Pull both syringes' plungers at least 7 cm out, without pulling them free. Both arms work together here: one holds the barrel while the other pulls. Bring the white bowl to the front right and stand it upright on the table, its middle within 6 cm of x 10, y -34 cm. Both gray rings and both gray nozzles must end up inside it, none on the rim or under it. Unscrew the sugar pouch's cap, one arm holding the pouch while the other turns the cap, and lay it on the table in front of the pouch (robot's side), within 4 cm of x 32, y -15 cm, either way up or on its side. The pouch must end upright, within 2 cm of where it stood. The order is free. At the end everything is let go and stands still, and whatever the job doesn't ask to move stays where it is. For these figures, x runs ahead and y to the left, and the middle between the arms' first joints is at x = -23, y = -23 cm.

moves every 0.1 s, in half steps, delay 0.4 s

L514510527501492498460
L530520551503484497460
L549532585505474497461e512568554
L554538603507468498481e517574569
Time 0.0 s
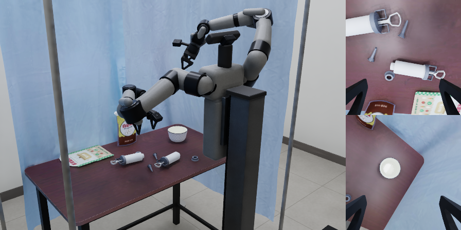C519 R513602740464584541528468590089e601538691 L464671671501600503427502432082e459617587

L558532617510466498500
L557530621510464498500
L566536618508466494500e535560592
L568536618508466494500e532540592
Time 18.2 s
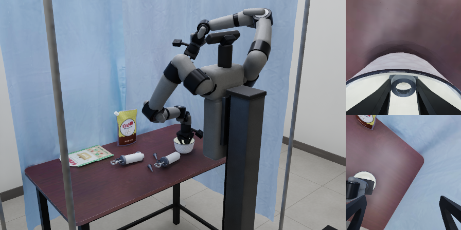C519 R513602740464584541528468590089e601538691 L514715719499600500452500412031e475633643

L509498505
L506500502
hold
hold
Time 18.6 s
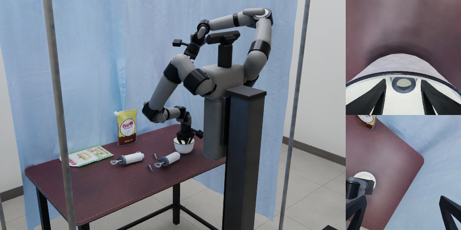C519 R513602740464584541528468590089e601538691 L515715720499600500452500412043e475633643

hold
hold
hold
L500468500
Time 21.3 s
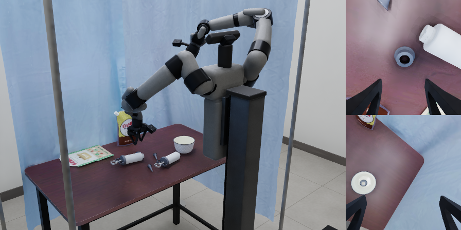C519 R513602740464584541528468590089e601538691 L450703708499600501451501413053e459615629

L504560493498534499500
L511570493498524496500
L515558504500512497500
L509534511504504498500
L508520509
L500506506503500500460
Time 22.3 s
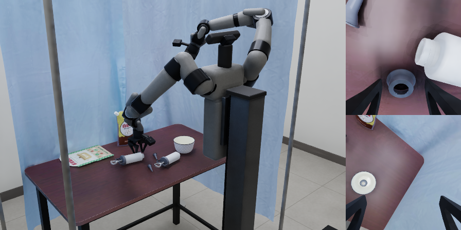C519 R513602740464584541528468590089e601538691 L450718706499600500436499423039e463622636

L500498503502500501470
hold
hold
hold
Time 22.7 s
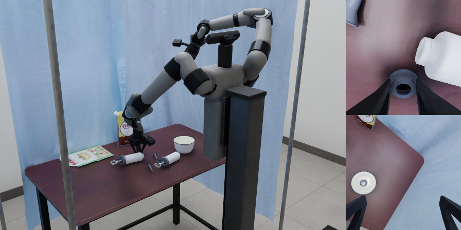C519 R513602740464584541528468590089e601538691 L450718706499600500436499423031e463622636

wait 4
L503470503
L506438502
L527418512500496500490
L546414517500492503490
L586442522499492502490
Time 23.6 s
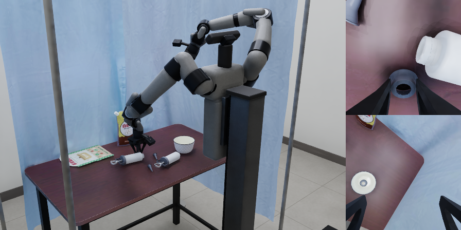C519 R513602740464584541528468590089e601538691 L452717706500600500436500423031e462620634

L612466529499492502490
L629482530497492500490
L638482535498492499490e522540521
L638480538500492497490e528544529
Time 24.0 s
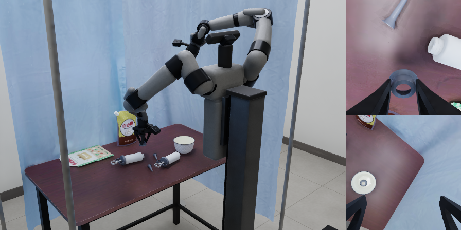C519 R513602740464584541528468590089e601538691 L462701711499600502440501420031e460616631

L638484535500492497490
L618494531500492500490
L604498532501494498490
L564530520
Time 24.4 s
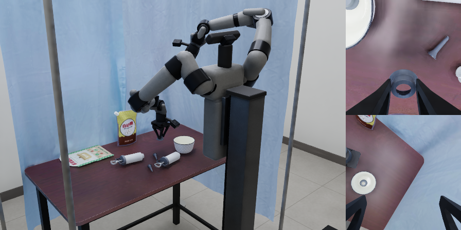C519 R513602740464584541528468590089e601538691 L488697717499600500446500416031e463620634

L536556510e527516528
L508574499e520512520
L498566499
L501538508
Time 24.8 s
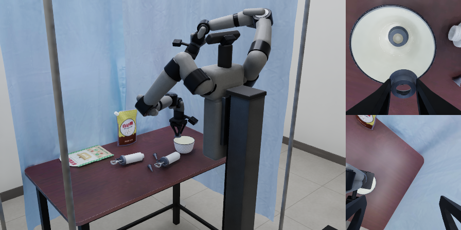C519 R513602740464584541528468590089e601538691 L509697723501600502449502414031e469626640

L506526505
L505512504500500500514
L503504503500500500514
L502500504500500500512
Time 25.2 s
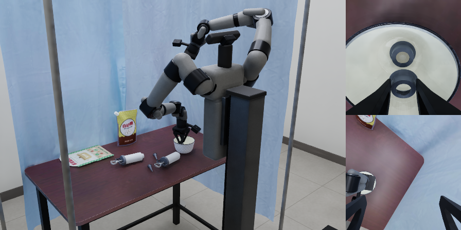C519 R513602740464584541528468590089e601538691 L509711722500600500451500413031e473629643

hold
hold
hold
hold
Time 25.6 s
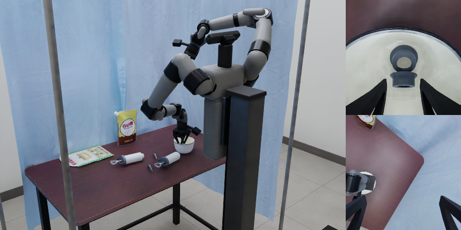C519 R513602740464584541528468590089e601538691 L509712722500600500451500413043e474630643

hold
hold
hold
hold
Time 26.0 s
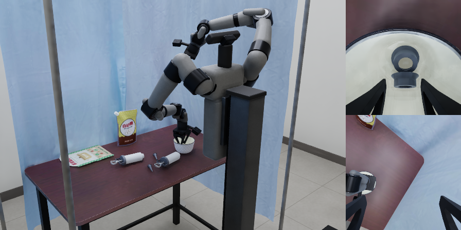C519 R513602740464584541528468590089e601538691 L510712722500600500451500413043e473630643

hold
L498470499
L498438499
L479418488500514500493
L452418476502524501493
L412450447499542504500
L390476429497556503500
L384508423499558502500
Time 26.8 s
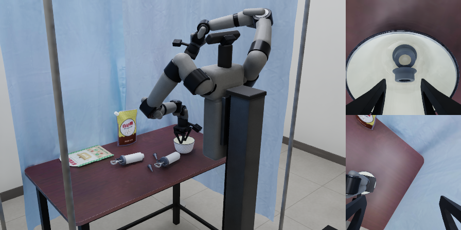C519 R513602740464584541528468590089e601538691 L510703722501600501447501415040e470626641

L381526427499556502500
L401536438499548502500
L420538449499538502500
L450526466500526500500
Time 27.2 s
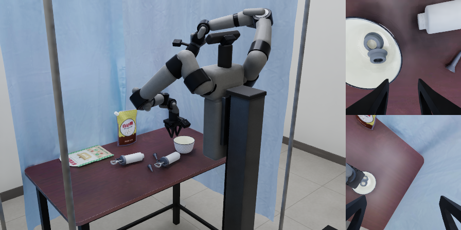C519 R513602740464584541528468590089e601538691 L492696710501600501419501442036e462616634

L471520473498518499500
L486510486498508499500
L492504494
hold
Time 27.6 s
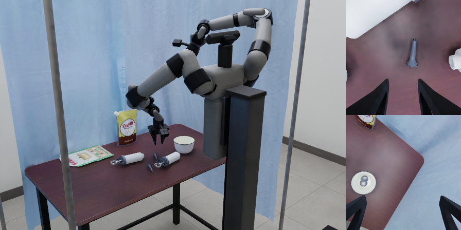C519 R513602740464584541528468590089e601538691 L476703701499600501405499469036e459612630

hold
L500530494
L501560493
L506572490
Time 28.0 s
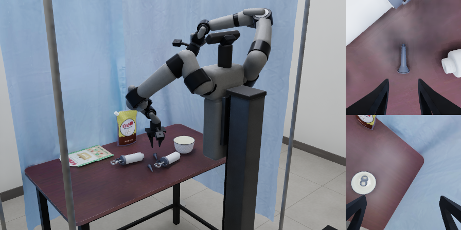C519 R513602740464584541528468590089e601538691 L474704699499600500404499472036e460614630

L514562496
L512538502
L505522507
L503508505503502500464
L500500506503500500464
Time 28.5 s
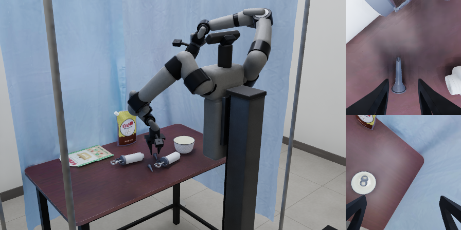C519 R513602740464584541528468590089e601538691 L474718696499600499404499473036e462620630

L502498504501500498480
L502500504501500498494
L502498504501500498494
L502498504501500498494
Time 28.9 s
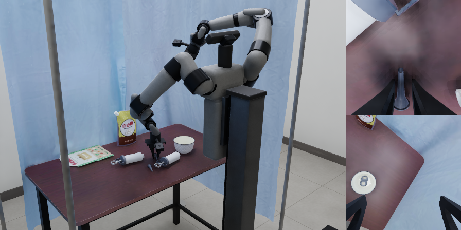C519 R513602740464584541528468590089e601538691 L473720697499600499404499473007e463622631

hold
hold
hold
hold
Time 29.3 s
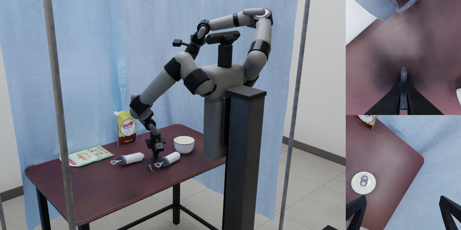C519 R513602740464584541528468590089e601538691 L474720697500600500404500473007e463622631

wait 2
L500472500
L503442500
L511428509500492503494
L517434517500486506494
L542446522500480503494
L555452528500476500494
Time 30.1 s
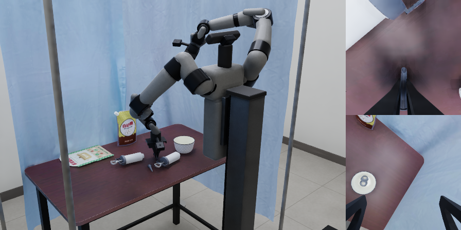C519 R513602740464584541528468590089e601538691 L475715698502600500404502472007e462620631

L576460540500466500494
L594464553499456502494
L613472556498458499494e527546530
L610480553500462497494e534552534
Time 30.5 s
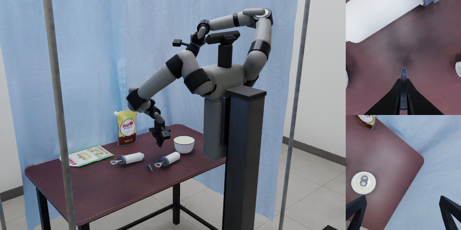C519 R513602740464584541528468590089e601538691 L483703703501600501409501458007e460615631

L593504536498468496494
L574512531498474499494
L546538517498484499494
L526562503497494497494
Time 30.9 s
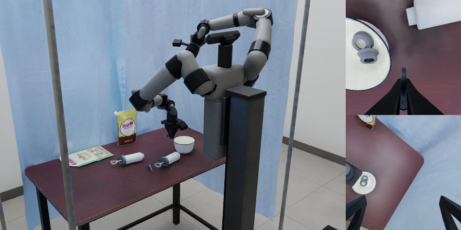C519 R513602740464584541528468590089e601538691 L500697715498600501427500431007e464620636

L506570492e518518510
L505560491e515514510
L508536499
L506522500
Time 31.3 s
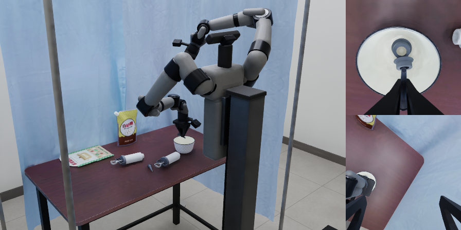C519 R513602740464584541528468590089e601538691 L510703721500600502437501422007e470627641

L506510500500500500514
L503508497499500502514
L501508493497500500511
L501502496
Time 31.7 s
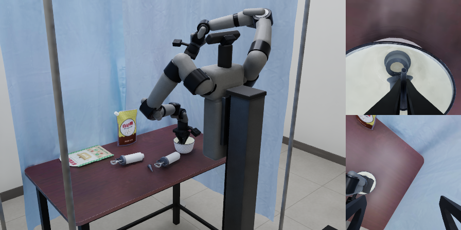C519 R513602740464584541528468590089e601538691 L510712720500600501437500422007e472630642

L501502496
L502502494
hold
hold
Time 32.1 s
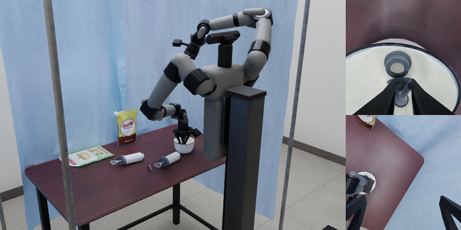C519 R513602740464584541528468590089e601538691 L510712720499600501437500422019e473630642

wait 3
L500470500
L498440499
L485422487503502500507
L465422473503502503507
L432452438500504503500
L417472415500506503500
L405492399499506502500
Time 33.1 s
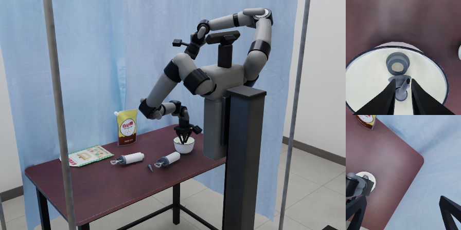C519 R513602740464584541528468590089e601538691 L512703718501600500436501424022e469627639

L406496397499506502500
L410508396499508502500
L412516397500508500500
L412524400502508501500
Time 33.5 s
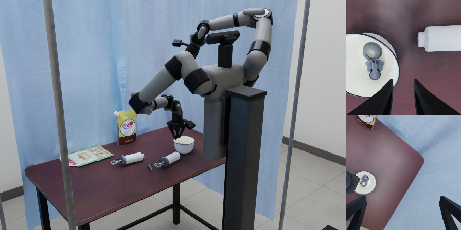C519 R513602740464584541528468590089e601538691 L498696704500600501433501426025e460617626

L416528401500508503500
L432526416499508502500
L443526431
L460520451500502500500e503496469
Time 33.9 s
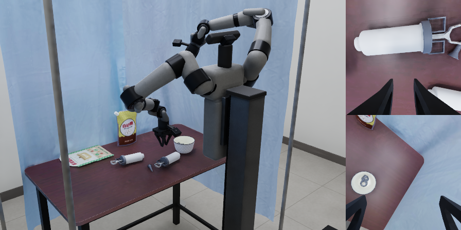C519 R513602740464584541528468590089e601538691 L480699683500600501429501430025e456606610

L471516460e503500474
L485508480
L498502496
hold
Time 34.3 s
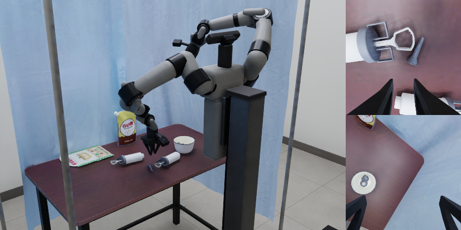C519 R513602740464584541528468590089e601538691 L469704669499600500425499433025e456601601

hold
hold
hold
hold
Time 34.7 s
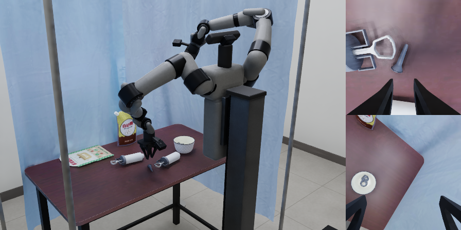C519 R513602740464584541528468590089e601538691 L467705666499600500426499433025e456601598

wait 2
L501528498500504500500
L504560498
L509572495
L511564499500502497500
L505540504
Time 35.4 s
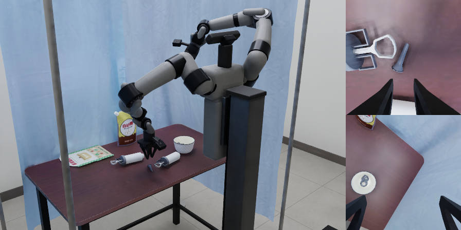C519 R513602740464584541528468590089e601538691 L467708667498600501424500435025e456604599

L502524504
L502510504500498500475
L502506501500498500475
L499502502500500500489
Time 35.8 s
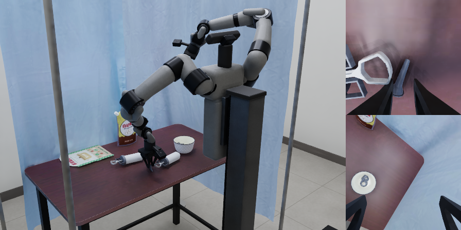C519 R513602740464584541528468590089e601538691 L468718666500600500423500436025e457610601

L498502499500500500493
L497502500500498500493
L499502502500498500493
hold
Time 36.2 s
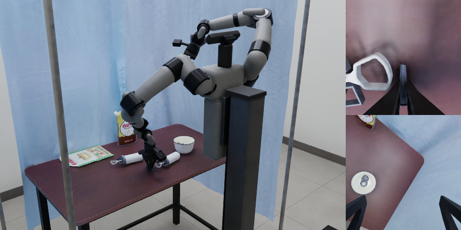C519 R513602740464584541528468590089e601538691 L468719666500600501423500436008e457611602

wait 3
L494474492
L486446486
L488420498500498503493
L495414512500496503493
L531432544502492501493
L551452567499488502493
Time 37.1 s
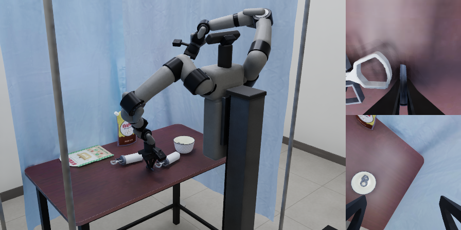C519 R513602740464584541528468590089e601538691 L468716665501600501424501435008e457609601

L576470593501488498493
L592478606503488497493
L593480607503486500493e510572563
L593482604501486498493e519576568
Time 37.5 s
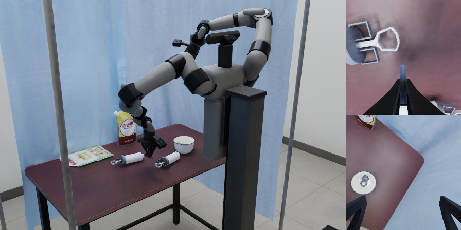C519 R513602740464584541528468590089e601538691 L472702675498600499430498429008e456605603

L595484601501486496493
L594482603501488496493
L584484602501486498493
L585482600501486498493
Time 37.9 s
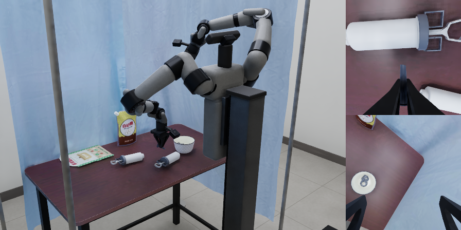C519 R513602740464584541528468590089e601538691 L486699693498600500437499422008e458614615

L574492586501488498493
L560504571503490500493e540510573
L533532541e528502550
L517554520
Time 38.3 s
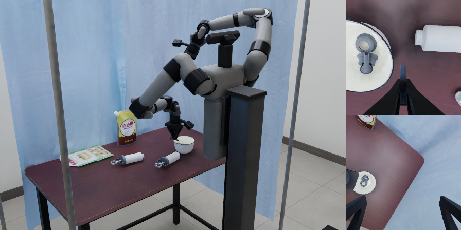C519 R513602740464584541528468590089e601538691 L504697713499600500446499416008e465625631

L506558508
L505560497
L508538499
L506520502
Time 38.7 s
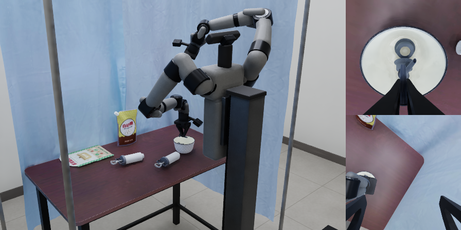C519 R513602740464584541528468590089e601538691 L511702724499600501451501413008e472629642

L503512500500500500514
L502510494498500499514
L499508492498500499511
hold
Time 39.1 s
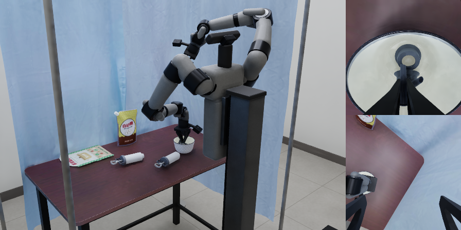C519 R513602740464584541528468590089e601538691 L511710724499600502451501413008e475632643

hold
hold
hold
hold
